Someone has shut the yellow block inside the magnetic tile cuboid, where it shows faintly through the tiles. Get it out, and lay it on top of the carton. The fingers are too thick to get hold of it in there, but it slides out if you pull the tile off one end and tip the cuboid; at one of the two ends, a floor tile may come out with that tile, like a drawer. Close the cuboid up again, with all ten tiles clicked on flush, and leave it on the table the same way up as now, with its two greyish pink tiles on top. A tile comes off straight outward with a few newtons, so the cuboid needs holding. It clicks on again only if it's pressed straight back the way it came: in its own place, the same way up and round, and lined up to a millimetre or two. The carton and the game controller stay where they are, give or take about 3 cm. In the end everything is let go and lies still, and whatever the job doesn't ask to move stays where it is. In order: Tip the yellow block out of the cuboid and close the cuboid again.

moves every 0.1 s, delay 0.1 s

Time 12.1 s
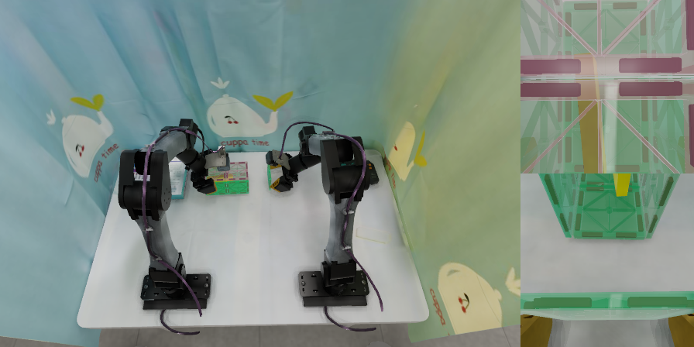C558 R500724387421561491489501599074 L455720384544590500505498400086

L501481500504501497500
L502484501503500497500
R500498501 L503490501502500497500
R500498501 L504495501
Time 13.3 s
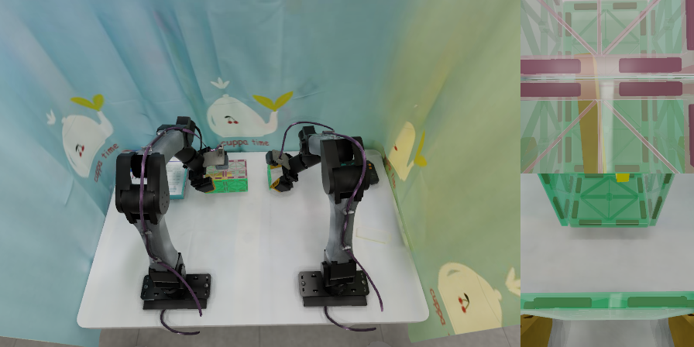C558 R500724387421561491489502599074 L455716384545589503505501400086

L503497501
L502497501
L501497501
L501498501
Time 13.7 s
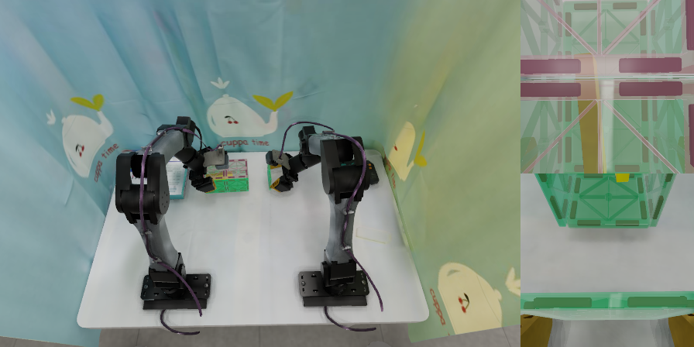C558 R500724387421561491489502599074 L455716384546589503505501400086

L493495500501496500500
L486493499501492500500
L468488493500481500500
L454487486499472500500
L440491478497462500500
L433493477496455501500
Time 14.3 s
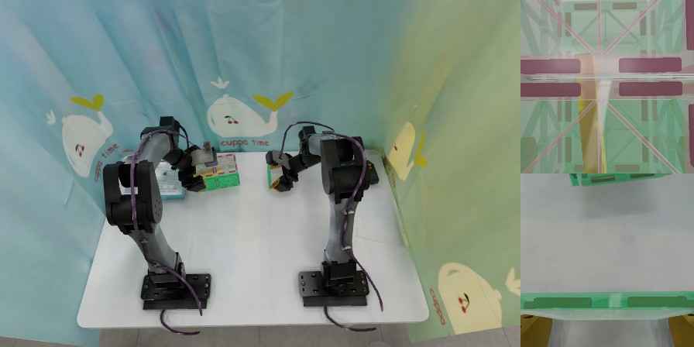C558 R500724387421561491489502599074 L444710381545588514523503403086

L429499479495452503500
L427503482494450504500
L425507482492450506500
L423510481490449506500
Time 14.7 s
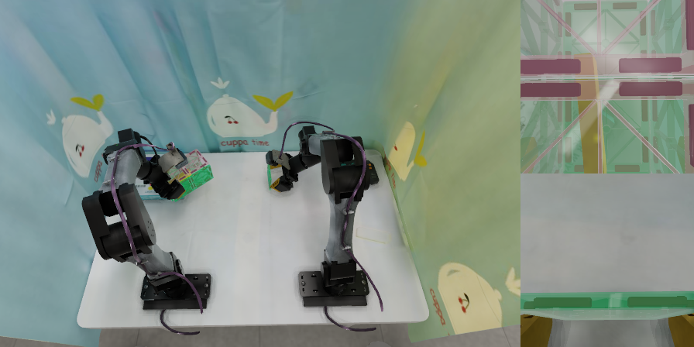C558 R500724387421561491489502599074 L425706373537589528561500420086

L428510480490452507500
L433510477489455507500
L449507482487464508500
L462505487485472508500
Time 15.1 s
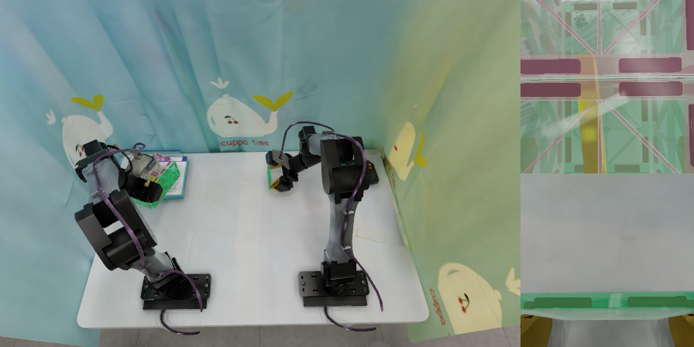C558 R500724387421561491489502599074 L402706365517593534593497463086

L476500498482482509500
L483499506480489509500
L489501509477493508500
L492503507476495508500
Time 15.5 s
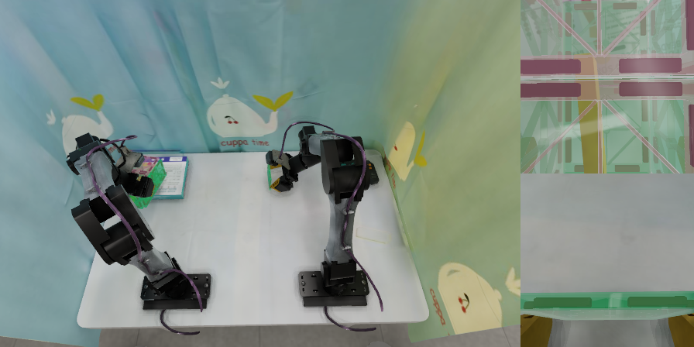C558 R500724387421561491489502599074 L396702365507597523597498478086

L493504501476495508500
L493504498477496509500
L493506493481496508500
L492508490484496508500
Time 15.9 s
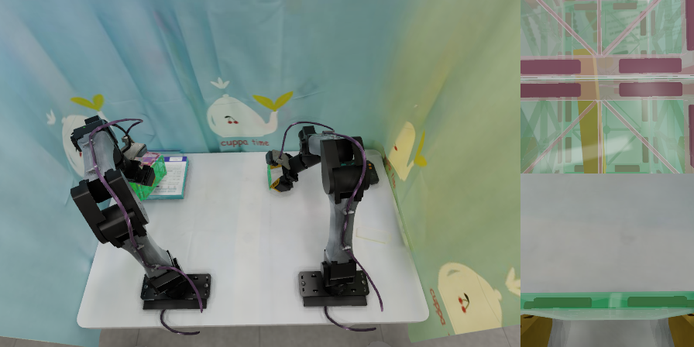C558 R500724387421561491489502599074 L396699370505600509598497479086

L489510483487497507500
L487511480489497506500
L485511475491498506500
L485510469492499506500
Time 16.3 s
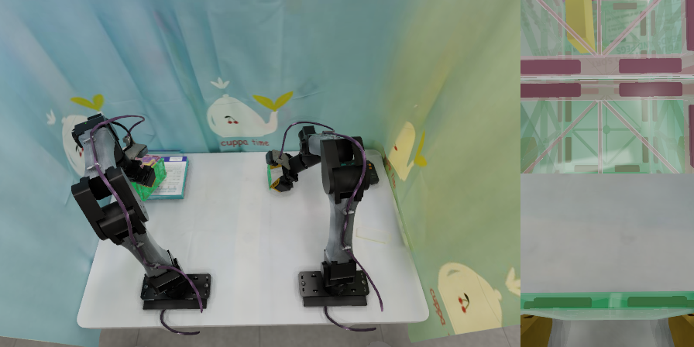C558 R500724387421561491489502599074 L397699367504600503598497481086

L485510464492499506500
L486507466494501507500
L488506474495501507500
L489508479494502507500
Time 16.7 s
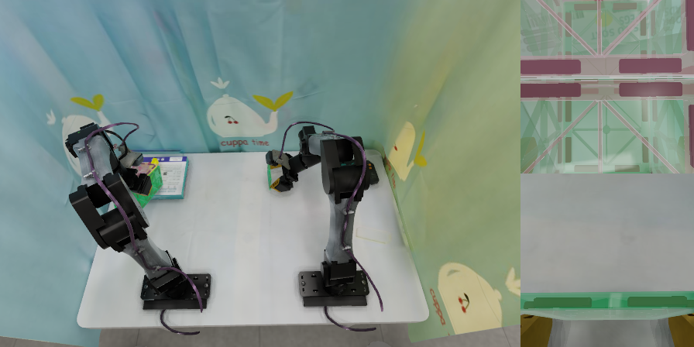C558 R500724387421561491489502599074 L395700359504600501598496483086

L490509485494502506500
L490510488494501506500
L490509490494501506500
L490508491494501506500
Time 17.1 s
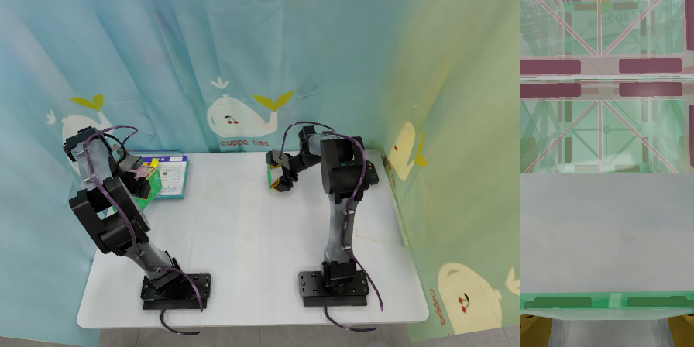C558 R500724387421561491489502599074 L395699357504600501598496482086

L490508491494501506500
L490508491494500506500
L490508491494500506500
L490508491494500506500
L490508491494500506500
L490508491494500506500
L490508491494500506500
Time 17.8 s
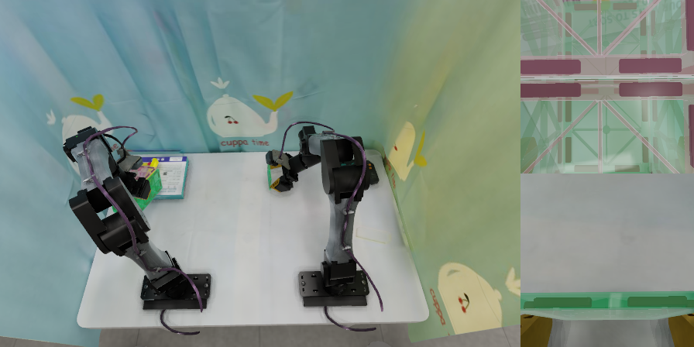C558 R500724387421561491489502599074 L395700357504600501598496482086

L491508492495500506500
L493506494496500505500
L494504498498500504500
L495502501499500503500
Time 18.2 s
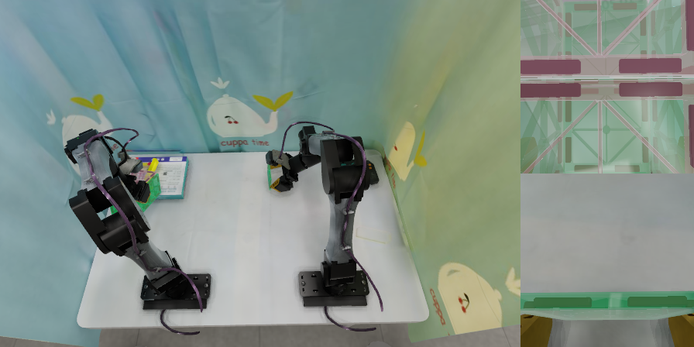C558 R500724387421561491489502599074 L394701355502600496598497482086

L495502501
L495502501
L496502502
L496502502
L496502502
L496502502
L496502502
L496502502
L497502502
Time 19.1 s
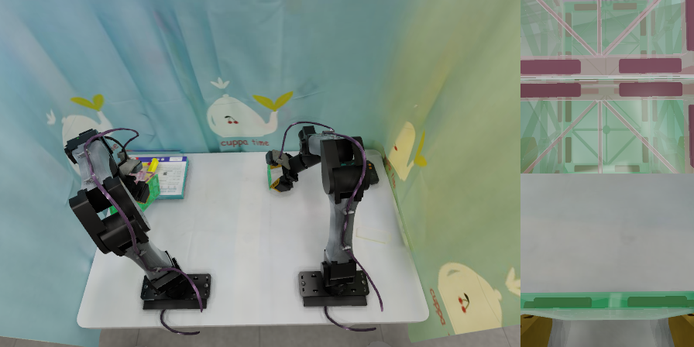C558 R500724387421561491489502599074 L394701354501600496598498482086

L498502502
L498502502
L499502502
L499502502
L499500500502500499500
R498500500 L499499499504500498500
R496500500 L498493494510500496500
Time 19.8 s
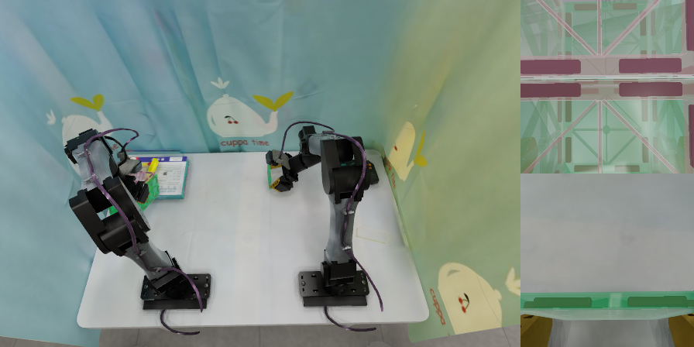C558 R500724387421561491489501599074 L393701354500600496598499482086

R494501501500501500500 L498487490516500495500
R492501501 L506482495521504494500
R491502502500502500500 L514481503524510494500
R488503502 L531490522522520492500
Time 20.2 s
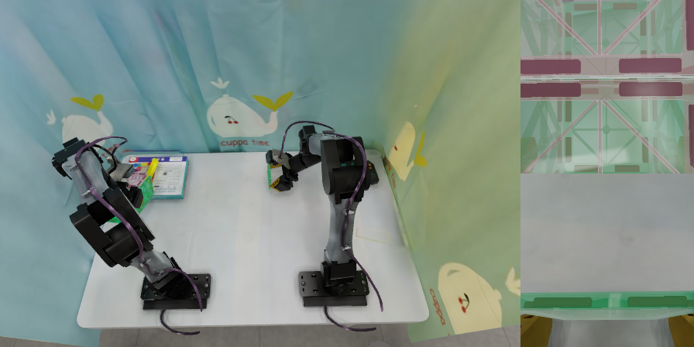C558 R500723388421561491490502600074 L391698349502600507599499484086

R486504501500502501500 L545498536520528491500
R486505499 L561506547516535490500
R488505498 L576509553515541490500
R489505498 L585510549513542489500
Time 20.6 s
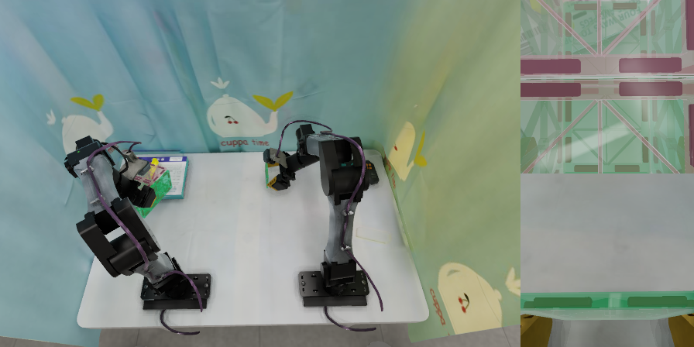C558 R498723389421561493492502600074 L404698356511598518591498458086

R490505498 L588514542511542487500
R492506498 L585520538509540487500
R493506497 L583523537508540486500
R494506497 L579529541508539486500
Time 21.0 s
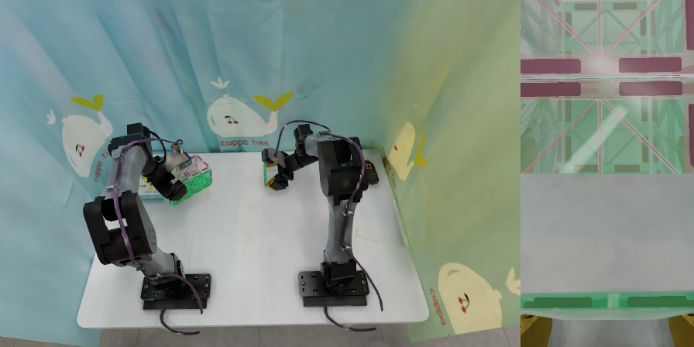C558 R497723389421561493493502600074 L430703368526595516563496422086

R494506496 L577533545509539486500
R494506496 L570530545510535486500
R494506496 L565525543512532486500
R494506496 L554515532512524486500
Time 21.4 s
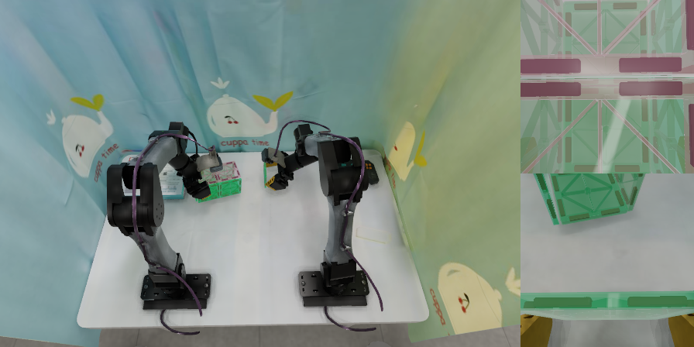C558 R497723389421561493493502600074 L450716377536593503529492405086

R494506496 L546510522509519487500
R495505497 L536504512506513489500
R497503499 L530503508504510491500
L523501505503507492500
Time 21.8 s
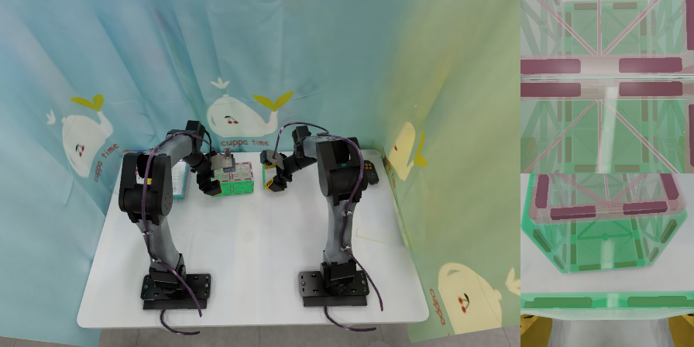C558 R496724388421561492492503600074 L459721383541591503512498401086

L519500504502505493500
L516500503501504493500
L515500503500503494500
L514500503500503494500
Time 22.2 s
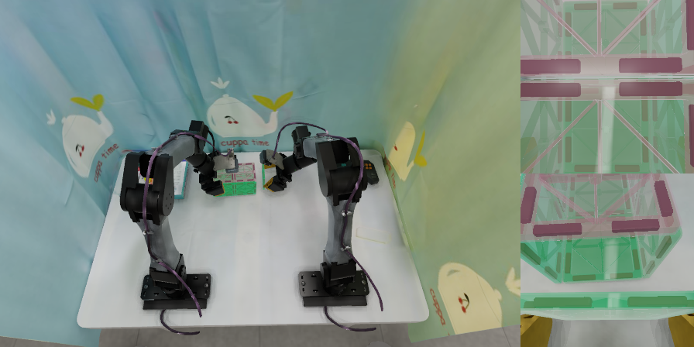C558 R495724388421561493493502600074 L461721383542591504508500400086

L514500503500503494500
L513500503500502494500
L513500503500502494500
L512500503500502494500
L513500503500502494500
L512500503500502494500
L512500503500502494500
L512500503500502494500
L512500503500502494500
L512500503500502494500
L512500503500502494500
